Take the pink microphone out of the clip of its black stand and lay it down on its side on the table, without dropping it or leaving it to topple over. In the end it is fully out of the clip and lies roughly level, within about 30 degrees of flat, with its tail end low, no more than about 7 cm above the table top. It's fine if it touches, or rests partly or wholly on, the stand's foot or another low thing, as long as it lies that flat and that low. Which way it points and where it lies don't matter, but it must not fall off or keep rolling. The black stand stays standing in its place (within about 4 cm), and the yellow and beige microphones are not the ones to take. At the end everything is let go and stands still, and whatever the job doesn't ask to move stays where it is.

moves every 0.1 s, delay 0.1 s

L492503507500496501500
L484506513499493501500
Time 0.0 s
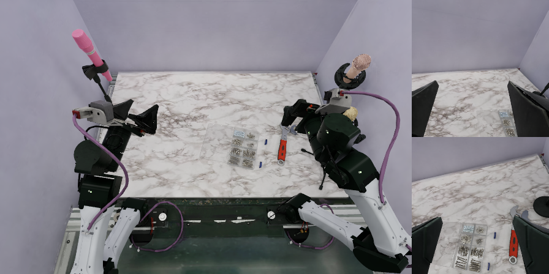C560 R577640358502516599598519494087 L459624352529473592590475464087

L475509522499488502500
L468510528499485502500
L470507527501486503500
L468505527502485503500
L466501526503484504500
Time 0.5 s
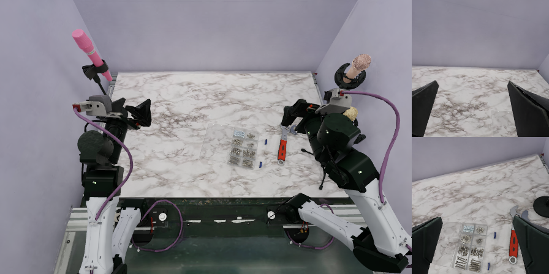C560 R577640358502516599598519494087 L450631361516479597594475479087

L466498524504484504500
L464497525505482504500
L462498526505481505500
L463496524505482505500
L461493525505481505500
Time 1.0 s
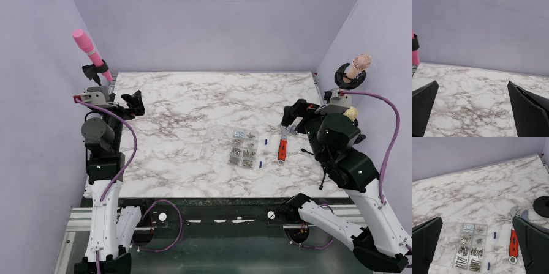C560 R577640358502516599598519494087 L439636373499483598597478497087

L460491526505480504500
L463488523506481504500
L462484524507480504500
L461479524508480505500
L462475523508480505500
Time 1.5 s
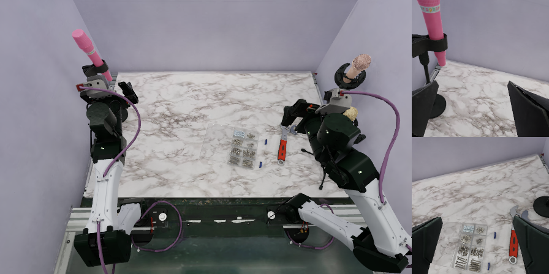C560 R577640358502516599598519494087 L428643386480488597597482518087

L463473525508481505500
L464472525509481505500
L465474525509482505500
L473474515509486504500
L476473512508488503500
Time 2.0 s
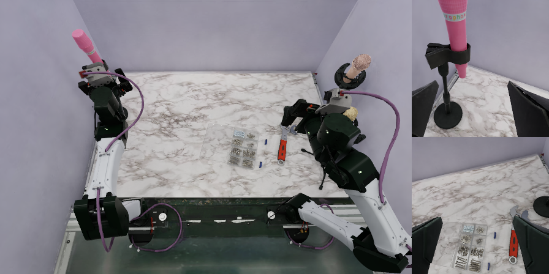C560 R577640358502516599598519494087 L417646399462489592592486537087

L478469509509490503500
L480466509510492503500
L485477506507494502500
L491485501505497502500
L496486498504498502500
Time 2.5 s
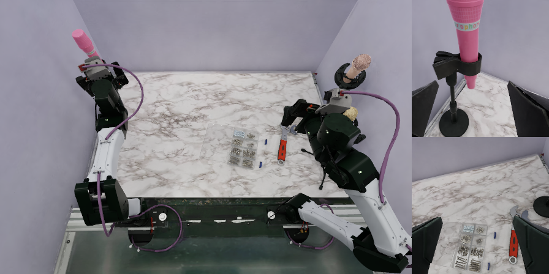C560 R577640358502516599598519494087 L411647404454489588589487544087

L497486497504499502500
L498489498503499501500
L498492498
L498495499502499501500
L499496499
L499496499
L499496499
L499496499
L499495499
L498495499
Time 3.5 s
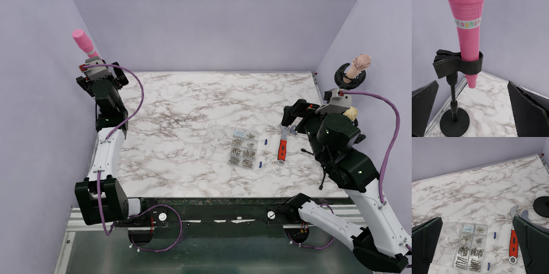C560 R577640358502516599598519494087 L411647405454489588589488545087

L499495499
L499495499
L499495499
L499495499
L499495499
L499495499
L499495499
L500495499
L495483501503500501500
L491472504505500501500
L485468512505500501500
L480466519506500502500
L480471525505501502500
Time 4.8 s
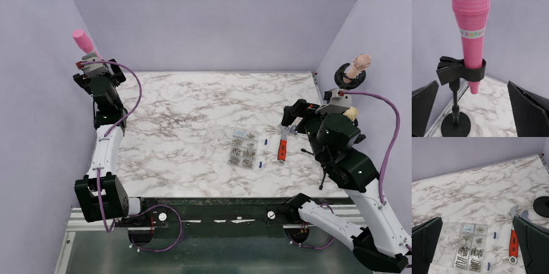C560 R577640358502516599598519494087 L408644407452487587588487546087

L482478529504502502500
L484480530504503502500
L486479527504503502500
L490478520505502501500
L493478515505502501484
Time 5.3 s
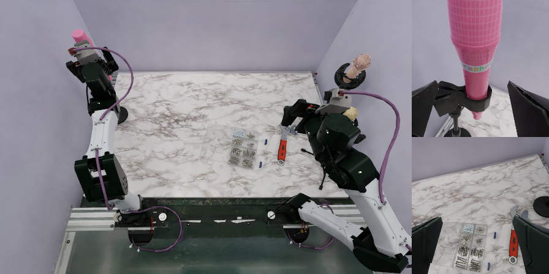C560 R577640358502516599598519494087 L400643418452487587588488547087

L495479513504502501484
L496480508504502501488
L497486505503502501485
L499492501501501500486
L499494501501501500490
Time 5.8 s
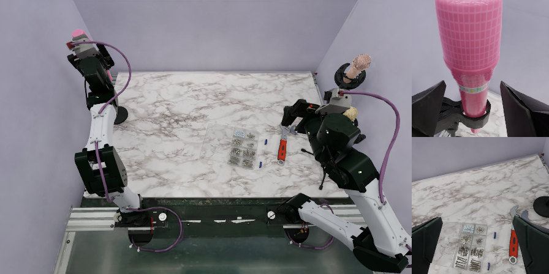C560 R577640358502516599598519494087 L399641423453486587588488546063

L499497501
L500499501500501500500
L500502501
hold
L500501501499501500460
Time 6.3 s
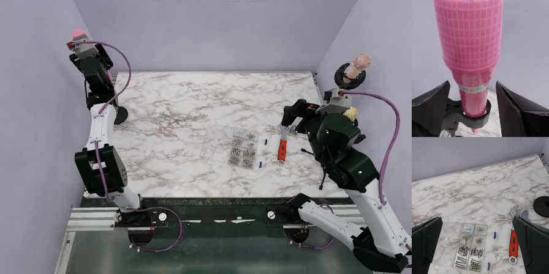C560 R577640358502516599598519494087 L399642423453486587588488546057

L500500501500501500460
L500499501500501500460
L499499500500501500467
L499499500500501500467
L499498500500500500467
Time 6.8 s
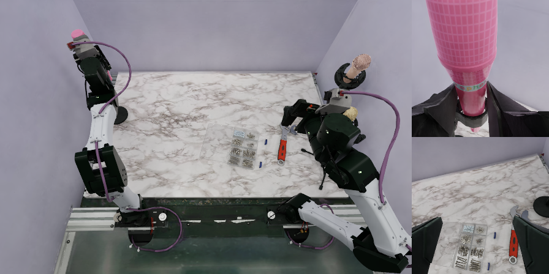C560 R577640358502516599598519494087 L399642423453487587588488545034

hold
hold
L499499500
L499499500
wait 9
L499482497502500500490
L499466494505500501490
L498450491506500501490
L497434488508500502490
L497424487510501502490
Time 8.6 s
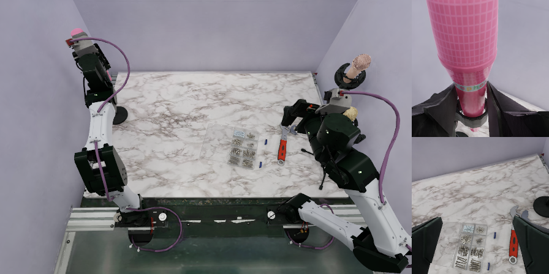C560 R577640358502516599598519494087 L398641423453491588588489546034

L499420486511501503490
L501422485511502503490
L501435487507502502490
L499453491
L499465495
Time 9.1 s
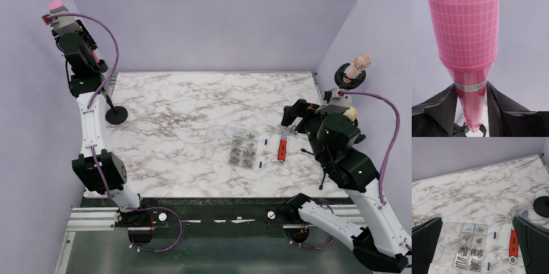C560 R577640358502516599598519494087 L397614419453480586588486545034

L501476497497502499490
L502482497497502499490
L502494499497502499490
L502502501497502499490
L502508503497502499490
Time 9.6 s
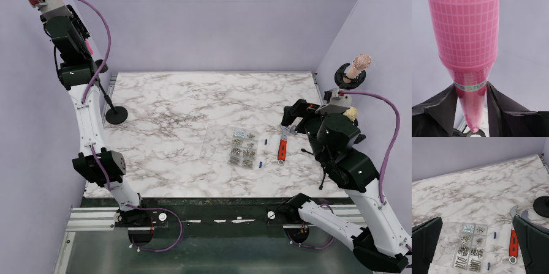C560 R577640358502516599598519494087 L396606419452482586588487546034

L502507504
L502505504
L502504503500502500490
L501506504
L502505504500502500490
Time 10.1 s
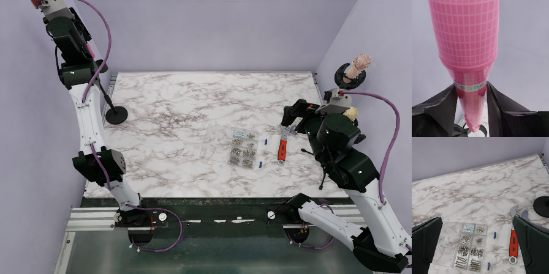C560 R577640358502516599598519494087 L396609420452487587588488547034

L502504504
L502500502
L502499501
L502498501
L502498501
L503498501
L502499501
L502499501
L503499501
L502498501
L502498501
L503498501
L503498501
L515499498497503499490
L528500494492504498490
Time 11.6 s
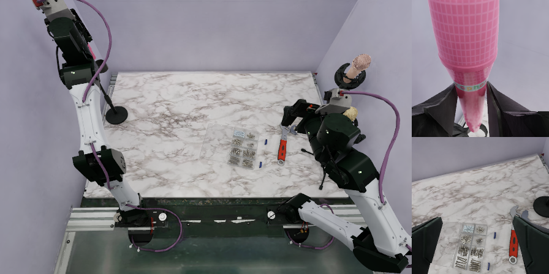C560 R577640358502516599598519494087 L396611420452488587588488547034

L539507491488505497490
L546511487486506497490
L546519486484505497490
L539527483483504496490
L533526480485503497490
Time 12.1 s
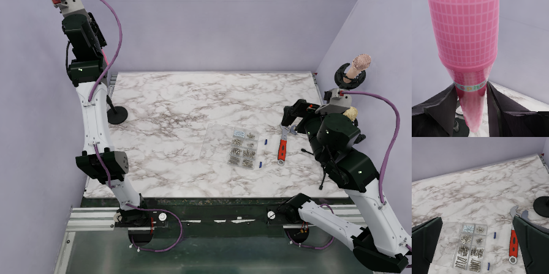C560 R577640358502516599598519494087 L408619420458506591590493542034

L529528480486503496490
L525530480486503496490
L524532480486503496490
L523532480487503495490
L517519482492502496490
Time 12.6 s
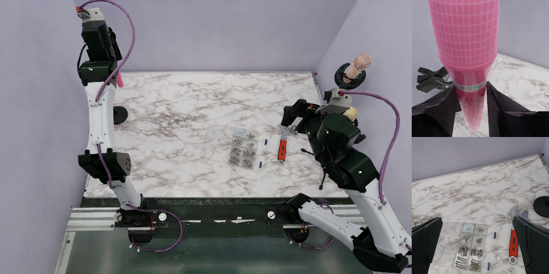C560 R577640358502516599598519494087 L418635417463529588592500539034

L516518484492502496490
L515518485492503496490
L518526486490504495490
L519536487487505495490
L520540488486505494490
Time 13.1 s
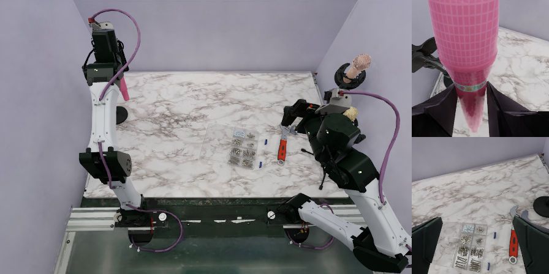C560 R577640358502516599598519494087 L421648414466545582593504536034

L519541490486506494490
L516527493491504495490
L515531495490505495490
L515537497489505494490
L516547498485505494490
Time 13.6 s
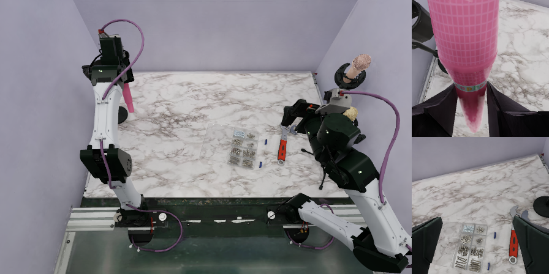C560 R577640358502516599598519494087 L424660411471559576595505532034

L514540499488504495490
L513542498487504495490
L513541496487505495490
L514544496486505494490
L513551496483505494490
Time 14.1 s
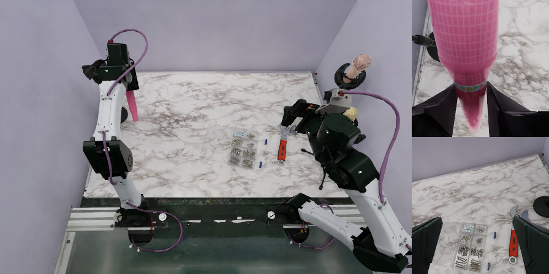C560 R577640358502516599598519494087 L427675410477572566596506527034

L512555496482506494490
L511556494481506494490
L510539494487505496490
L510536493487505496490
L509537493486506496490
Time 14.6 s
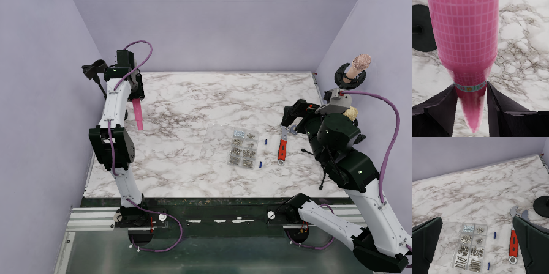C560 R577640358502516599598519494087 L429693410484585550598505522034

L509544494484506495490
L509551495482507495490
L507549495482507495490
L506542496484506495490
L504523497490505496490
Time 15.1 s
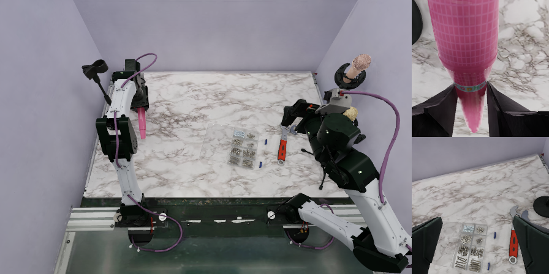C560 R577640358502516599598519494087 L431713409490595531599505515034

L504522497490505496490
L503522496490504496490
L502524497489504496490
L502525494489504496490
L502522492491503496490
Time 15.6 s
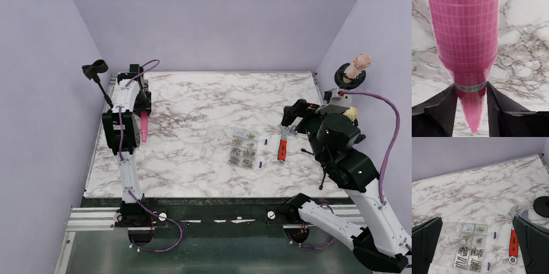C560 R577640358502516599598519494087 L432724409494598519599504510034

L502515493494502497490
L502509496497502498490
L502507497498502498490
L502508497498501498490
L502510497
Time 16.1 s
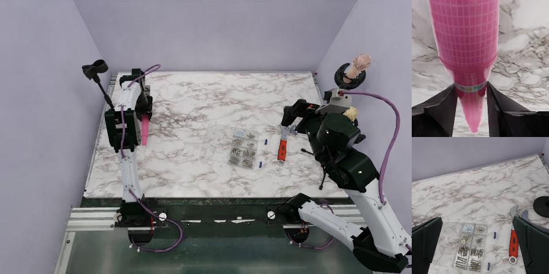C560 R577640358502516599598519494087 L432730408496599512600503508034

L502511497
L502513497
L502513496
L502510496
L502509495
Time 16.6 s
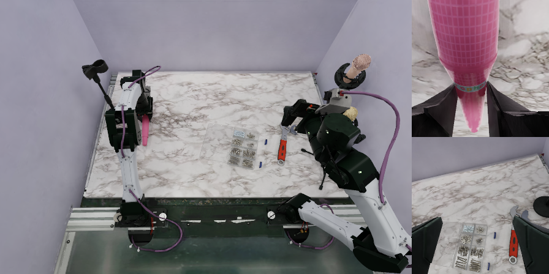C560 R577640358502516599598519494087 L432732409496599513600503508034

L503509495
L502509495498501498490
L502509495498501498490
L502509495498501498490
L503509495498501498490
L503509494498501498490
L503508495
L503508495
L503508495498501498490
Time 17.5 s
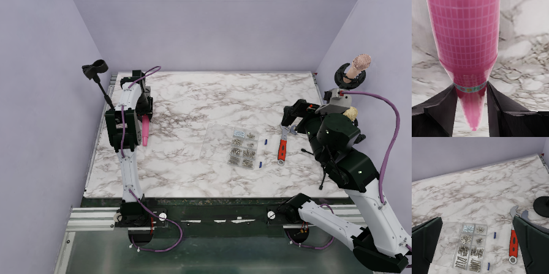C560 R577640358502516599598519494087 L432733409496599513600503508034

L503508495498501498490
L503508495498501498490
L503508495498501498490
L503505495498501498527
L503502495498501498527
L503500495498501498532
L502496495498501498509
L502486495499500499514
L502476495500500499510
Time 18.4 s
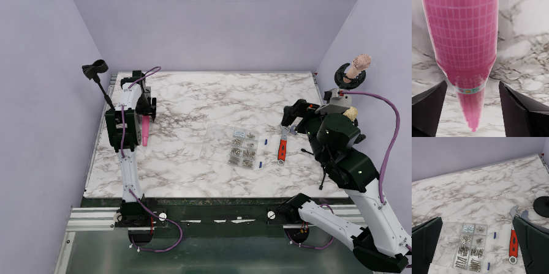C560 R577640358502516599598519494087 L432733408497599513600502508066

L501457494508500499519
L501438494516500500513
L502423490524500501509
L501428495523500501500
L501425499527500501500
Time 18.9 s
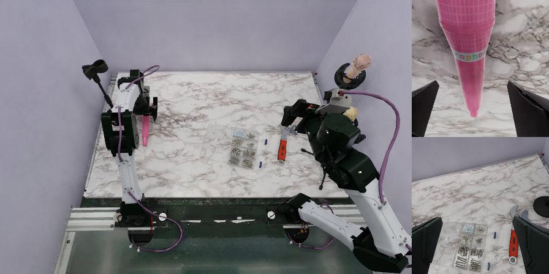C560 R577640358502516599598519494087 L433723404497598519600502508087

L501441499523501501500
L501457491518500500500
L501468494513500500500
L501474500511500500500
L501480504508501500500
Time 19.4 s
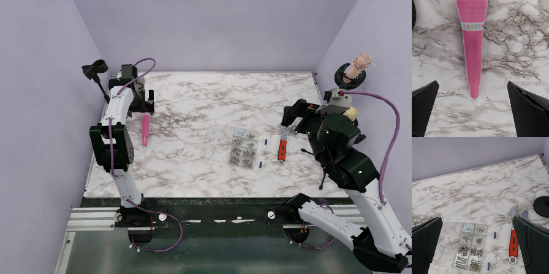C560 R577640358502516599598519494087 L433707401495592539600502508087

L501486502506501500500
L501486500505500500500
L501486500505500500500
L501486499504500499500
L501486500505500499500
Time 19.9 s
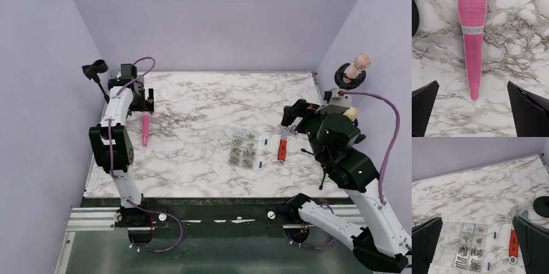C560 R577640358502516599598519494087 L433707402495591541600501508087

L501486499505500500500
L501486499504500500500
L501486499504500500500
L501484500505500500500
L501484500505500500500
L501485499505500500500
L501485499505500500500
L501484500505500500500
L501484500505500500500
L501484500505500500500
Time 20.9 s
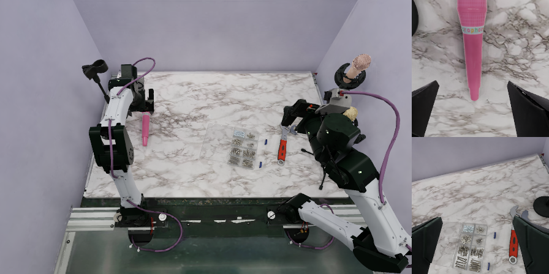C560 R577640358502516599598519494087 L433707402495591541600501508087

L501484500505500500500
L501484500505500500500
L501484500505500500500
L501484500504500500500
L501487500504500499500
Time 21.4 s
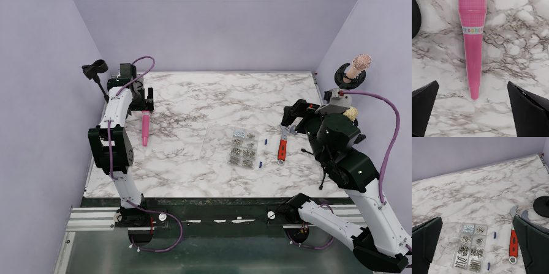C560 R577640358502516599598519494087 L433705402495590543600501508087

done
